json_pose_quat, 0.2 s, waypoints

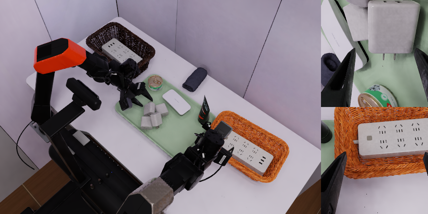R 310 -332 203, 86 0 -52, -1 -100 0, 77. L 321 39 56, 30 -63 -71, -47 55 -69, 59. Camera -163 -492 1115, 40 37 -84, 68 -74 0
{"right": {"position": [0.310, -0.332, 0.203], "rotation": [0.001, -0.871, 0.004, -0.491], "gripper": 0.077}, "left": {"position": [0.321, 0.039, 0.056], "rotation": [0.048, -0.289, 0.879, -0.376], "gripper": 0.059}}

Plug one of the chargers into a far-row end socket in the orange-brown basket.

{"right": {"position": [0.310, -0.331, 0.203], "gripper": 0.076}, "left": {"position": [0.320, 0.036, 0.049], "rotation": [0.046, -0.290, 0.881, -0.371], "gripper": 0.058}}
